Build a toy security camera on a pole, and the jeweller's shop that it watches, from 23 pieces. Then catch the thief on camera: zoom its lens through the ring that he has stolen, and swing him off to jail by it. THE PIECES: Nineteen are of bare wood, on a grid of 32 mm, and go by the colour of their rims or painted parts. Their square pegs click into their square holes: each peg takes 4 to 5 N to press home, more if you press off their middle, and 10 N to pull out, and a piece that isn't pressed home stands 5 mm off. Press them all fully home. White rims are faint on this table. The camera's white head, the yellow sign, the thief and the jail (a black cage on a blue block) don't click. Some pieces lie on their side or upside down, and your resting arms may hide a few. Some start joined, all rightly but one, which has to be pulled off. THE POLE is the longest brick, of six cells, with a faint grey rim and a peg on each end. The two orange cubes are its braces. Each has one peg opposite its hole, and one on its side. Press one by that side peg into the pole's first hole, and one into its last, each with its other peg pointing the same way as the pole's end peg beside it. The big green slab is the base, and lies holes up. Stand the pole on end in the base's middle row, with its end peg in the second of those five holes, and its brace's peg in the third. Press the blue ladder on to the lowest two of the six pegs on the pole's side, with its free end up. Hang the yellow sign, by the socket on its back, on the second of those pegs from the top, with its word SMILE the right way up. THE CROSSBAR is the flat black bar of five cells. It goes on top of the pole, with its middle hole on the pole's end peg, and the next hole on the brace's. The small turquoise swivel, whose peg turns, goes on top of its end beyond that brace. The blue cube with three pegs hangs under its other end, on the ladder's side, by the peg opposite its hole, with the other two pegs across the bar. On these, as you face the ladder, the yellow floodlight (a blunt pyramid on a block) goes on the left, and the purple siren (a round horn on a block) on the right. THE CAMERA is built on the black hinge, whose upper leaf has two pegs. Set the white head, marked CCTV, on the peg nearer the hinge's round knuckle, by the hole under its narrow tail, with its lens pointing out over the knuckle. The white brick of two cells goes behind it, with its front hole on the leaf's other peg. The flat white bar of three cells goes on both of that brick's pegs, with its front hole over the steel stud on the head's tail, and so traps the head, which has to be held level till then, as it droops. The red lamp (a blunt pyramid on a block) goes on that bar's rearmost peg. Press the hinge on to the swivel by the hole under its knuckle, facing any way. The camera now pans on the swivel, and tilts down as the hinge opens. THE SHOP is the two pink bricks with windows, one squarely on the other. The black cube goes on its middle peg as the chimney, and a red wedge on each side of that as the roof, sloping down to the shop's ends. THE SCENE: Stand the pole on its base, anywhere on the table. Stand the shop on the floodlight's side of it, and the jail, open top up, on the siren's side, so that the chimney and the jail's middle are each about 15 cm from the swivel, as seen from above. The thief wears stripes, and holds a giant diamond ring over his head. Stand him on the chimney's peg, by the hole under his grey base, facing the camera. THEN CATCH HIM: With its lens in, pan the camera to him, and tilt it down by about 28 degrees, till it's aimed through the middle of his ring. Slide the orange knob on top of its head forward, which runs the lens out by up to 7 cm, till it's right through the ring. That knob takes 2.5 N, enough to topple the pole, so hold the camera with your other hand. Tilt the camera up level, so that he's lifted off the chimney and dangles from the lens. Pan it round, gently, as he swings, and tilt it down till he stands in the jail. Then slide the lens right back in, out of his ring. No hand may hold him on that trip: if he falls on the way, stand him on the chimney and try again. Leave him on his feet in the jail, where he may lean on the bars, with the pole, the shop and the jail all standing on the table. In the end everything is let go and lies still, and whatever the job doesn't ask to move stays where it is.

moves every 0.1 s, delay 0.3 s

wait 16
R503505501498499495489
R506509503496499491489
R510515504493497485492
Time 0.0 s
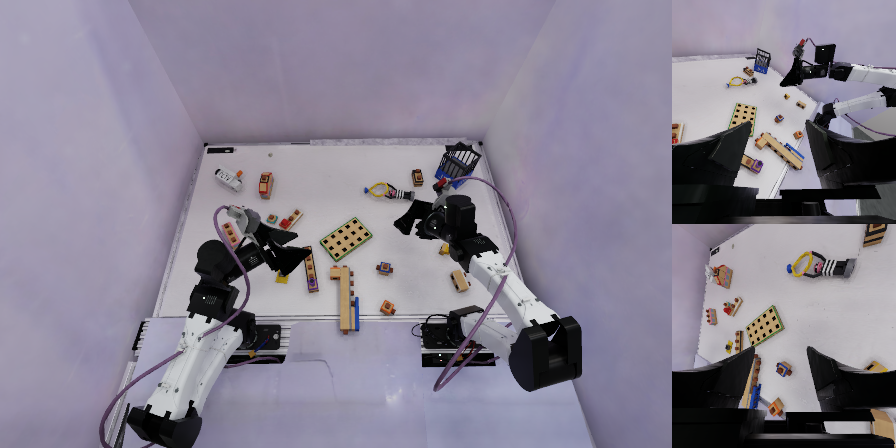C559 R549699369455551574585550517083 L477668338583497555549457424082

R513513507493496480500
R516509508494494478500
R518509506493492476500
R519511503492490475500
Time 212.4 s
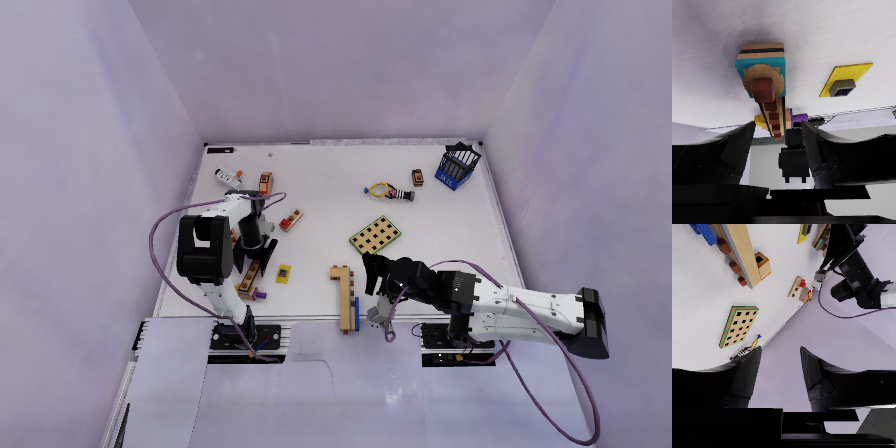C559 R519696334434561544432427500061 L430728341497594467598496480070

L495475512499501503500
L496477523501500503500
L496483532504499503500
L496490536504499503500
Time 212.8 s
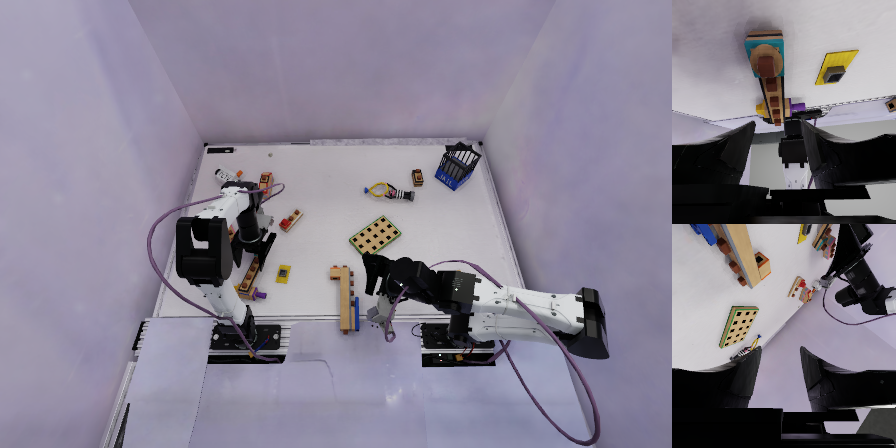C559 R519696334434561544432427500061 L430721343498595468598496480070

L495499537503498503500
L494505524499498503500
L493504526500498503500
L492503530502497504500
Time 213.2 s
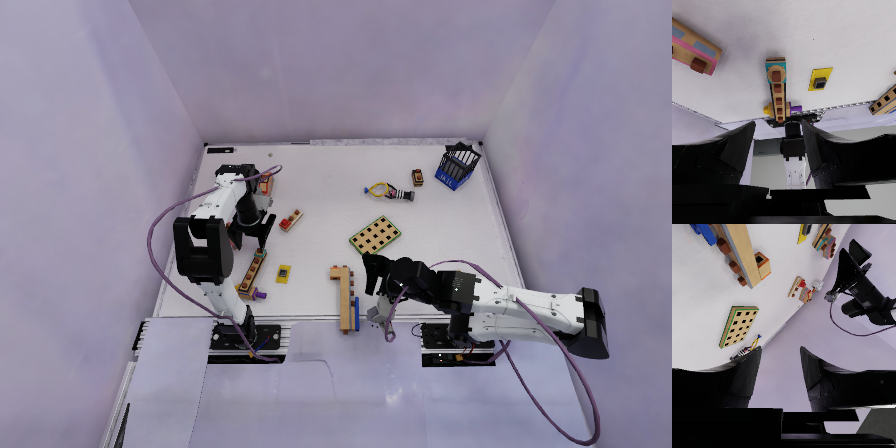C559 R519696334434561544432427500061 L432713355500598480598496480070

L492501540505497503500
L491501544506496503500
L490501544506496503500
L490502543506495503500
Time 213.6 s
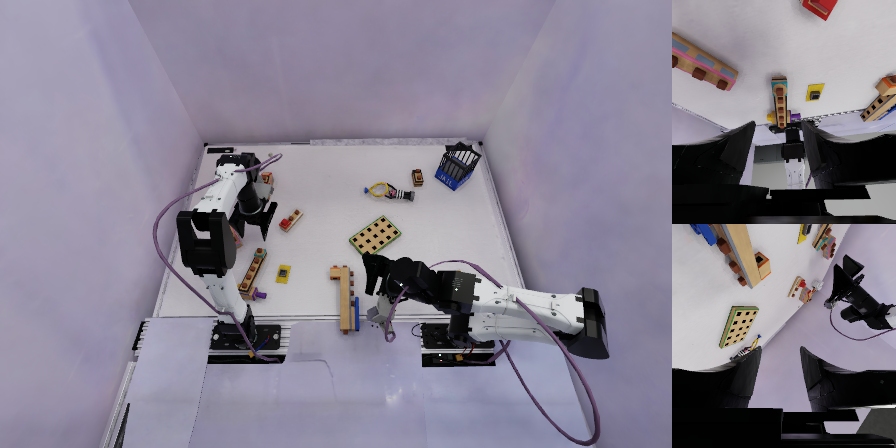C559 R519696334434561544432427500061 L433711365501599487598496481070

L489502542506495503500
L489503542506495503500
L488504539505495503500
L488504540506495503500
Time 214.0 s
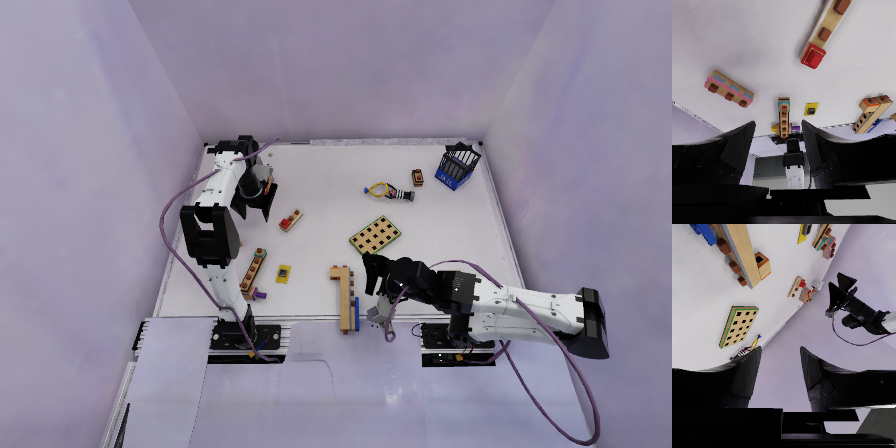C559 R519696334434561544432427500061 L433707380503600500598497483070

L487504541507495503500
L487505537506495503500
L486505539507495503500
L485505541508494503500
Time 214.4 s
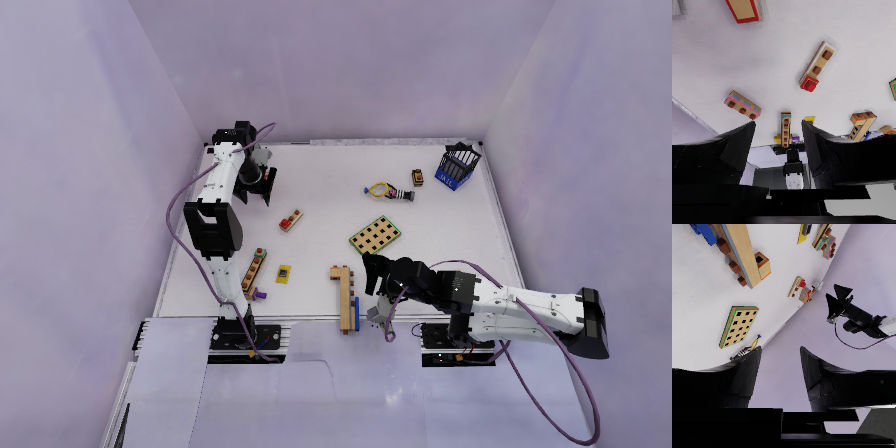C559 R519696334434561544432427500061 L433704391505599510599497484070

L486508532505495504500
L486509533505495503500
L486510534506495503500
L486519539506495503500
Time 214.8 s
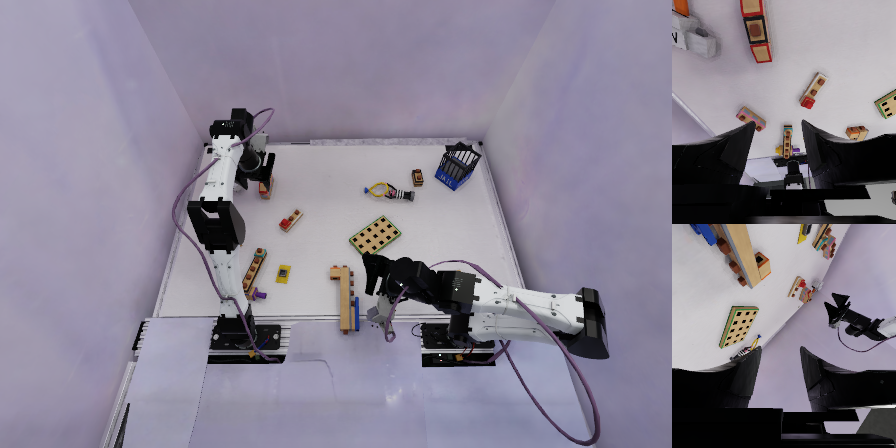C559 R519696334434561544432427500061 L433699404506597524599498486070

L485530537504494503500
L486532529502495503500
L487536525500495503500
L487535522500496503500
